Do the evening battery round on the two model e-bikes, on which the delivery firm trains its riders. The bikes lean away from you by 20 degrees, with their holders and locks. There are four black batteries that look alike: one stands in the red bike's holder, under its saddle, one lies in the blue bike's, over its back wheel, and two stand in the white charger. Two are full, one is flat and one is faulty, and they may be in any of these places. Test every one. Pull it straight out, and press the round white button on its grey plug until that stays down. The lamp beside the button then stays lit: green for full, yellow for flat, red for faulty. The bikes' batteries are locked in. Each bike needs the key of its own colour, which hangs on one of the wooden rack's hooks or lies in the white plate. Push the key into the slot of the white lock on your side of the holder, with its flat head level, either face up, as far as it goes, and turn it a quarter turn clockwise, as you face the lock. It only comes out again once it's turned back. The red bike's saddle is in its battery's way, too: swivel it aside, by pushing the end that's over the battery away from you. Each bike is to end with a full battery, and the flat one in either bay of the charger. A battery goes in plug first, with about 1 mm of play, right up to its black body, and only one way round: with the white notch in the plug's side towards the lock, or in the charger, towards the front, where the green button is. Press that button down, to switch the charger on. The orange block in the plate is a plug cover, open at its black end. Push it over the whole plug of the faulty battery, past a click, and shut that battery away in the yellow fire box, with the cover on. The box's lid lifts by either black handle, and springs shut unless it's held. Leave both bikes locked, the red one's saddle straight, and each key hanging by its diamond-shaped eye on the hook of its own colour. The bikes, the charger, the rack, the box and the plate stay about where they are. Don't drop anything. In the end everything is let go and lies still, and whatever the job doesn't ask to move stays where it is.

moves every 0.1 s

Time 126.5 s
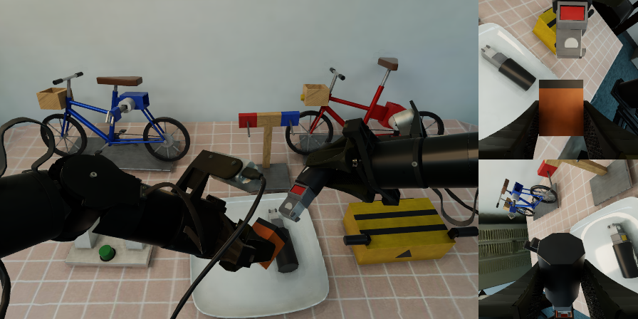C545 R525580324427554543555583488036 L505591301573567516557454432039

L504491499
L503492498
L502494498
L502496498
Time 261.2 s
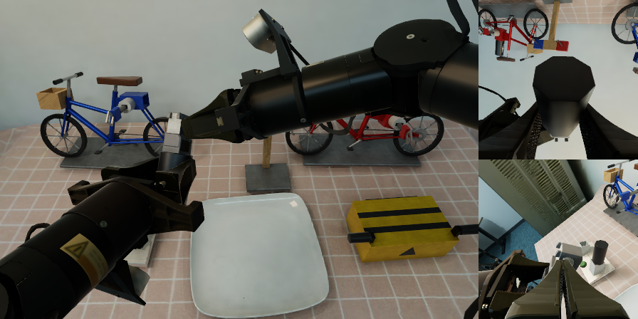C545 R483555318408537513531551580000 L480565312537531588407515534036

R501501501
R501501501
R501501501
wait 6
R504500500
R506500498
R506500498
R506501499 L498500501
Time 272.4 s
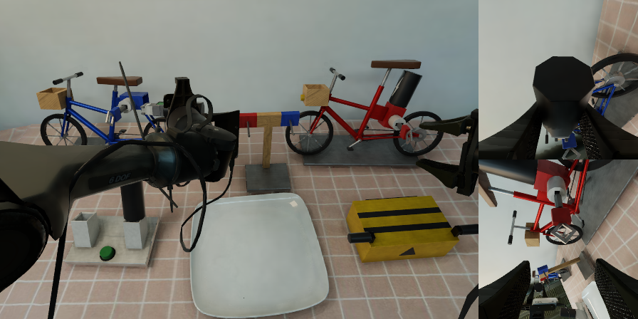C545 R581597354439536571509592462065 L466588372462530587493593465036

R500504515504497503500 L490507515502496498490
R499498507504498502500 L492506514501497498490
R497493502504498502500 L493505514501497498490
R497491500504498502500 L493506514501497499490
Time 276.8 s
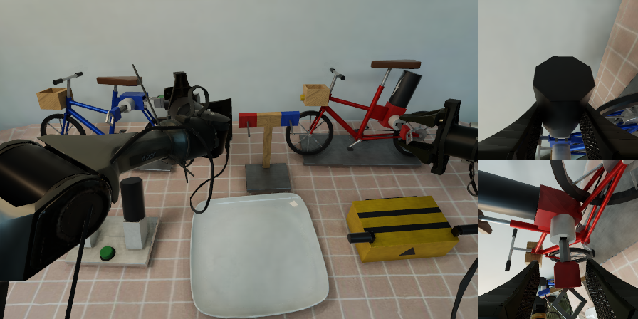C545 R580602371436529571508594468047 L462595389458529586498594467036

R499504505 L504500504
R499504505 L504500504
R500504504 L504500504
R500503503 L503500503
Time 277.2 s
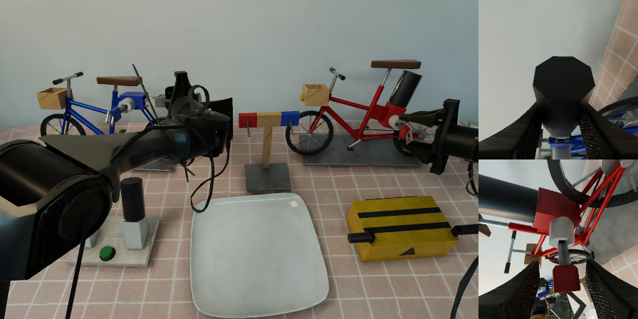C545 R581603372436530571508594467047 L463595390459529586497594467036

R500502502 L502500502
hold
hold
hold
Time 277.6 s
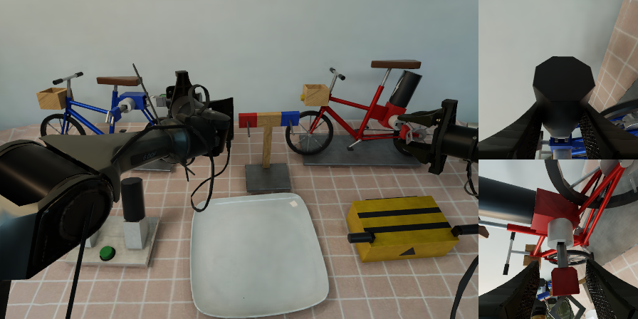C545 R580603372436530571507594467047 L463595390460530587497594467036

hold
hold
hold
R500500500500500500460 L498500500
R500500500500500500460 L497501500500499500490
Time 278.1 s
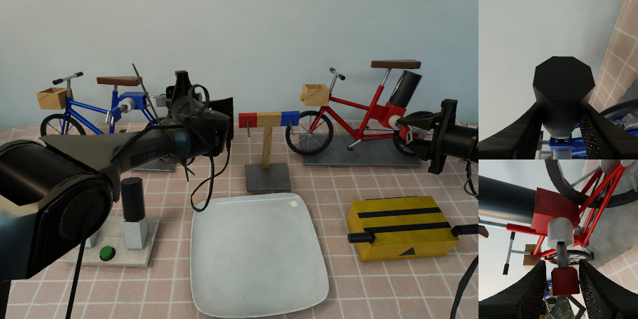C545 R580603372436530571508594467028 L463595390460530587497594467036

R500500500500500500467 L495501500
R500500500500500500477 L495501500
R500500500500500500477 L494501500
R500500500500500500477 L494501500
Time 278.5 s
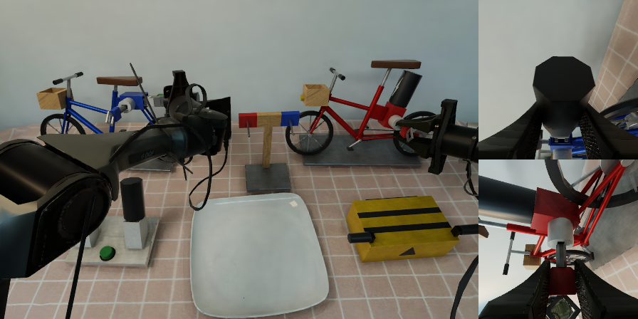C545 R580603372436530571508594467024 L461595391459530586498594466036

L494502499
L495501499
L497500499
L497499499
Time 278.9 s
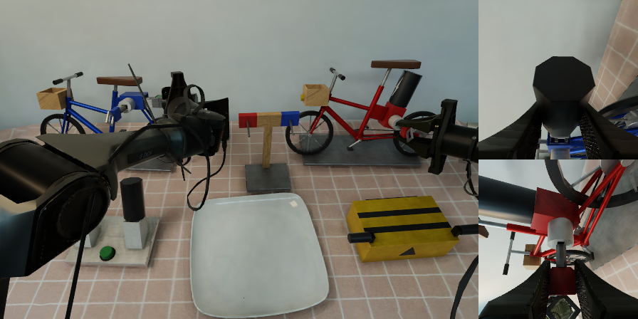C545 R580603372436530571508594467024 L460596391459530586498594466036

L497499499
L497499499
L497499500
L498499500
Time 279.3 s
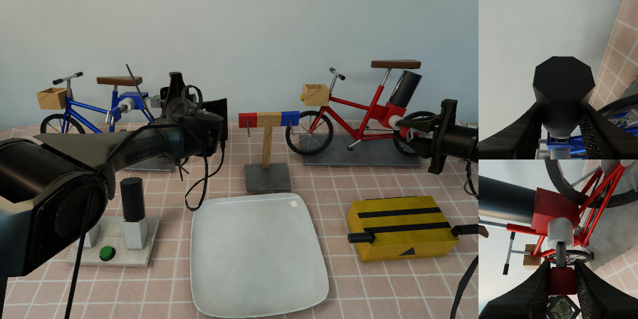C545 R580603372436530571508594467024 L460596391459530586497594466036

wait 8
L498500500500499500490
L495500500500498501490
L492500501
L490501501500497502490
L487500501
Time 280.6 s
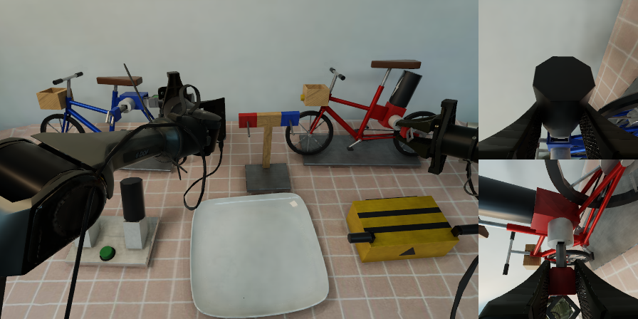C545 R580603372436530571508594467024 L458596391458530586498594466036

L487500500500499501490
L487500499
L488500500500501500490
L488500500
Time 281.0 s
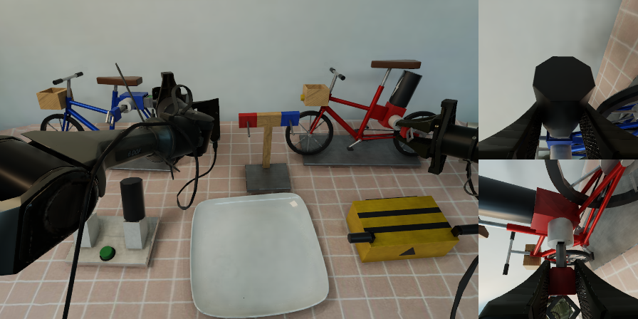C545 R580603372436530571508594467024 L455596391459530586497594466036

L487500500
L487500501
L487499501
L487499501
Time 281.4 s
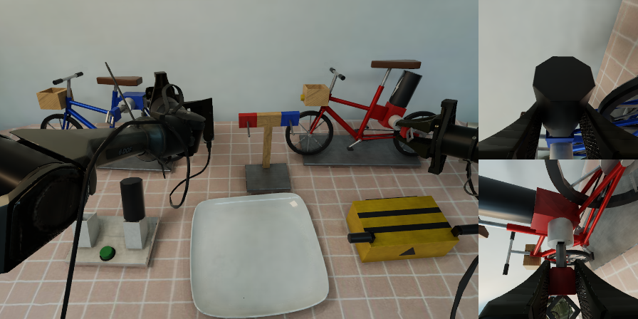C545 R580603372436530571508594467024 L452596391459530586497594466036

L488500501
L488500501
L489500501
L491499501
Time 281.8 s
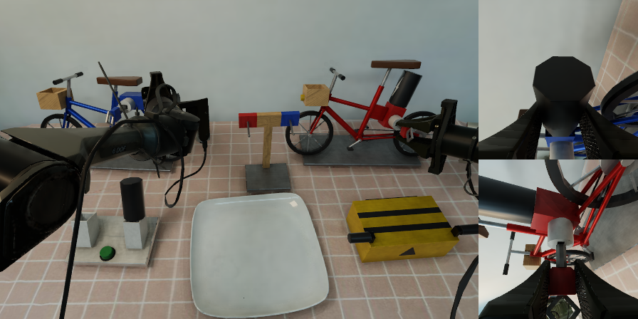C545 R580603372436530571508594467024 L451596391460530587497594466036

L491499501
L491499500
L491500500
L490500501
L491499501
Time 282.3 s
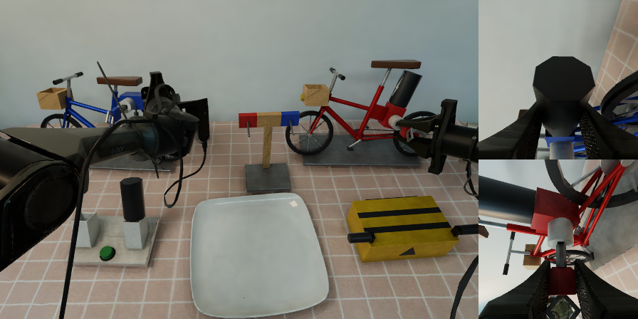C545 R580603372436530571508594467024 L451596391460530587497594466036

L500500500500500500490
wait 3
R500500499499496493490 L500500500500500500514
R501501499499493486490 L500500500500500500511
R502502499499491480490 L500500500500500500509
R503502499499490477490 L504500500
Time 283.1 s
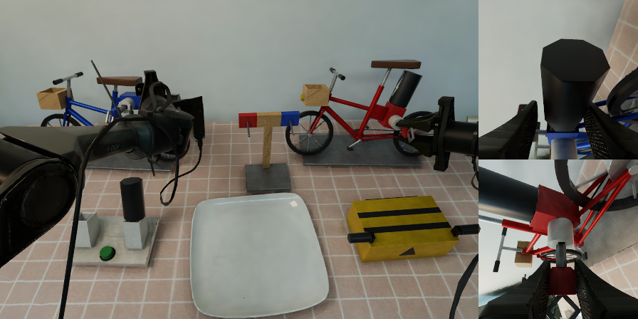C545 R580604372435539565522592467024 L448596392459530586498594466046

R503502499499490476490 L507502500500503499500
R503502499498490476490 L506501501499504499500
R503502499498491476490 L506502501499504499500
R504502499498491476490 L505502502499504498500
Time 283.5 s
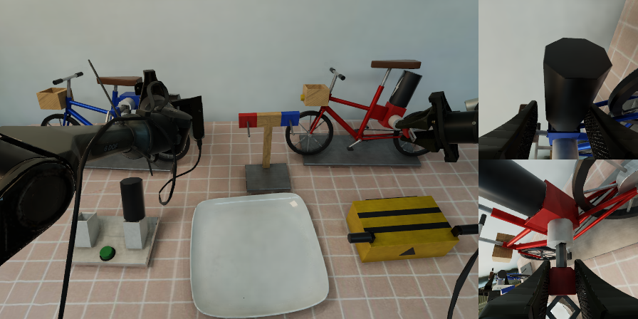C545 R581604372439555557547583470024 L448595392460530587498594467046

R504502499498491476490 L504502502499505499500
R504501499498491475490 L504502503499505498500
R504502499499491475490 L504501503499504498500
R503502498499492475490 L503501503499504498500
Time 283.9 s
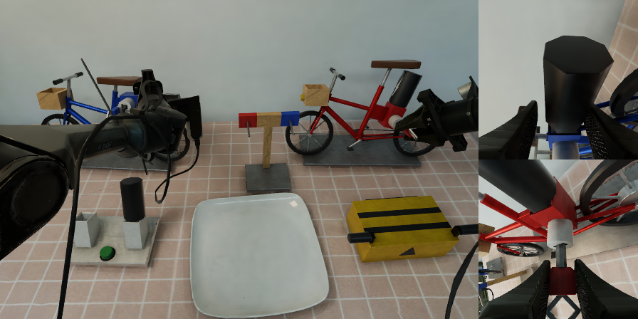C545 R581604372449571549570567475024 L447596392463531588499594466046

R503502498499492475490 L503501502499504498500
R503501498499492475490 L502501502499504499500
R504501498499492475490 L502500501500503499500
R504502498499492476490 L501500501500503499500
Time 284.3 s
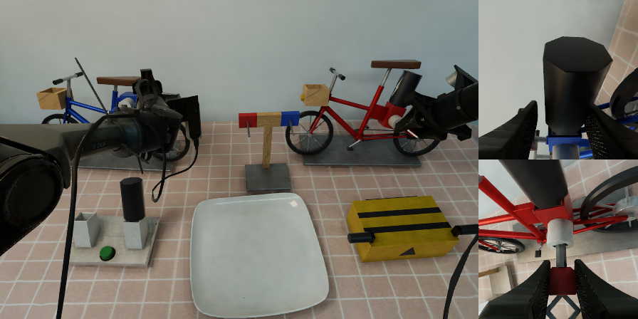C545 R582604372465582544587547483024 L447596393466532589499594466046

R504501498499492476490 L501500501499503498500
R504501498500492475490 L501500501499503498500
R504501498500492475490
R504501499500492475490 L501500501499502499500
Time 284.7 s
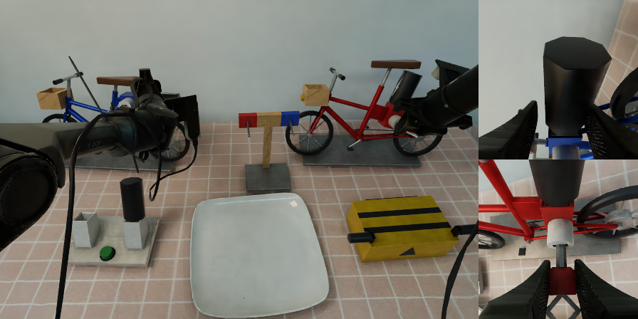C545 R582604372483589542597523491024 L447596393469533589500594465046

R504501499499492475490 L500500501
R504501499499493475490 L500500501500503499500
R504501499500495483490
R503501499500498491490
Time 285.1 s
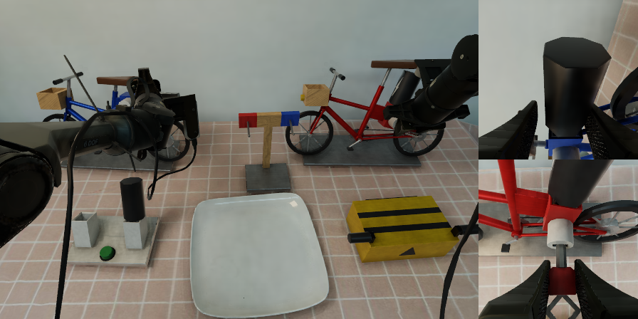C545 R583604372500592540600500499024 L447596393471534589500593464046

R502501499500499496490
R502501499
R503501499
R503501499
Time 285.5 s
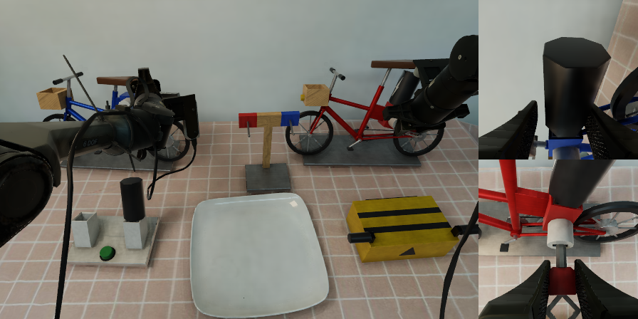C545 R583604372501592540600499500024 L447596393471534589500593464046

R502501499
R502501499
hold
hold
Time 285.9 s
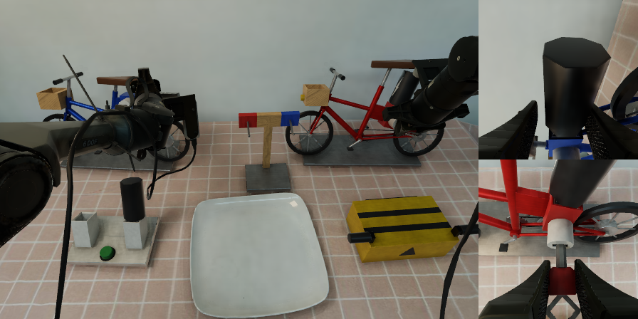C545 R583604372502591541600498500024 L447596393471534589500593464046

hold
R501501500499500499490 L501499497501497502500
R501501500499499498490 L502499495502494504500
R501501499499499496490 L503498490502492505500
R501500500500499496490 L504499487502490505500
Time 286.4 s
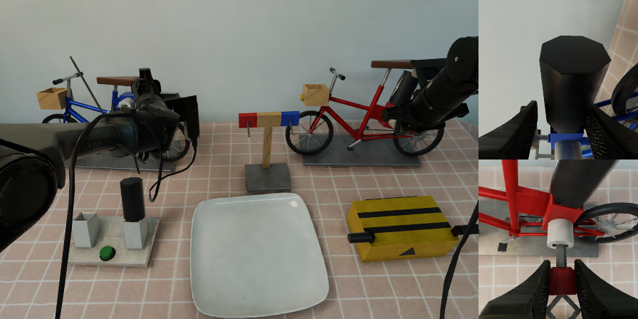C545 R583604372504591541600495501024 L447595392466532588498594466046

R501500500500499495490 L504497483501491503500
R501501499499499495490 L505497480501492502500
R501500500499499497490 L507494473500493502500
L508490466500493501500
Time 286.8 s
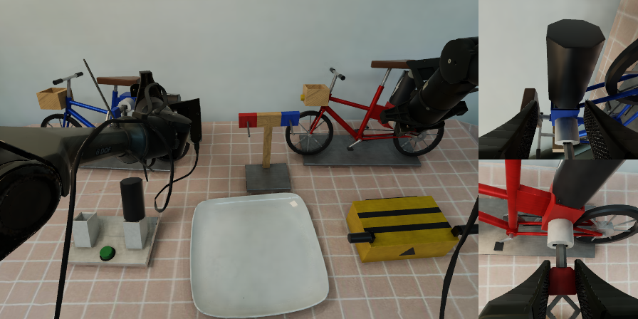C545 R583604372507591541600491503024 L447592386457529586496594467046

L509488460500493501500
L508490457499494500500
L505490455498495500520
L502489455498496499520
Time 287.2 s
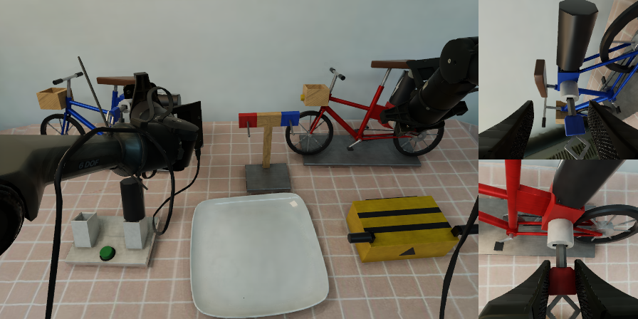C545 R583604372507591540600491503024 L447586373451527583497594467059

L501494467498497499512
L500494467498497498500
L498494464498496498500
L500497471498497499500
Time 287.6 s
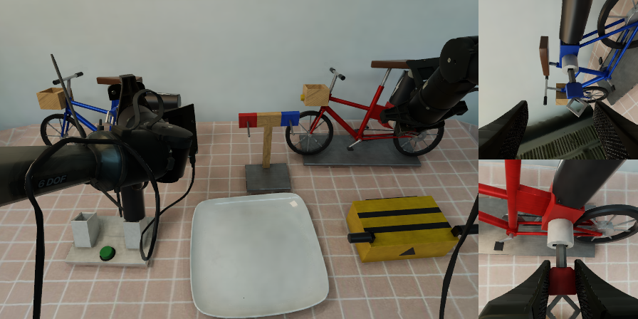C545 R583604372507591540600491503024 L446581363448528581499594467065

L495497472498496498500
L492498474497495498500
L494500477497495498500
L496507491498496499500
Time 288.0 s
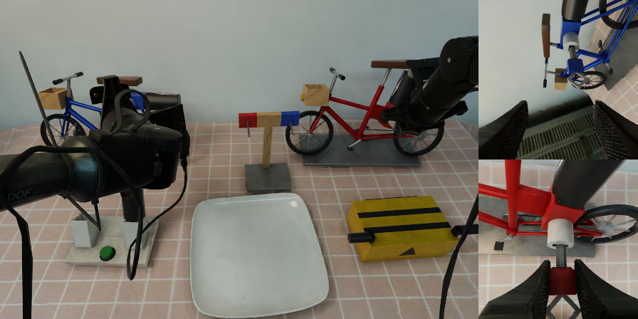C545 R583604372507591540600491503024 L442578356444529578502594467065

L499513503498498500500
L499516509498498500500
L501515508
L504513509
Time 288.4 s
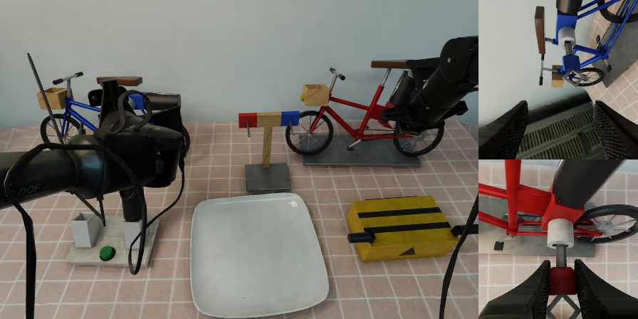C545 R583604372507591540600491503024 L440580357442529576503594466065

L505511509
L505511510
L505512511500501499500
L506512511
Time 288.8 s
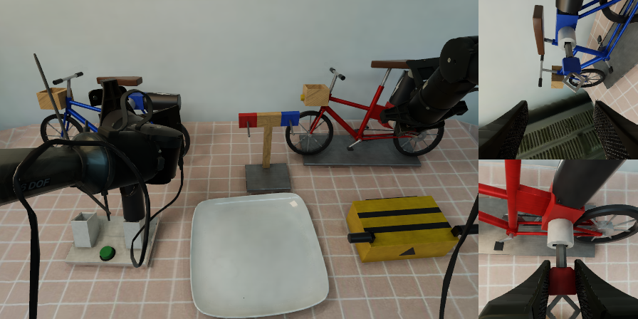C545 R583604372507591540600491503024 L439582359441529575503594466065

L506513511500500499500
L507511508
L507509505
L507508503
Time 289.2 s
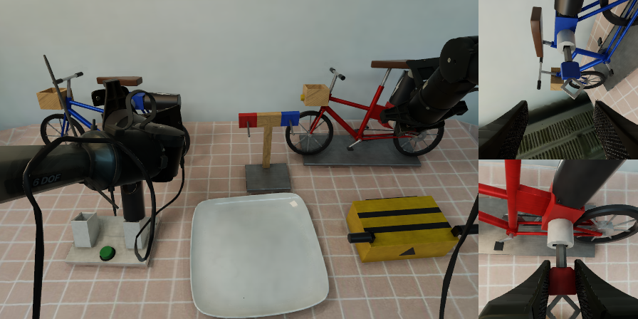C545 R583604372507591540600491503024 L439583361441529575503594466065

L507508503
L507507503
L507507503
L506506502
L505504501
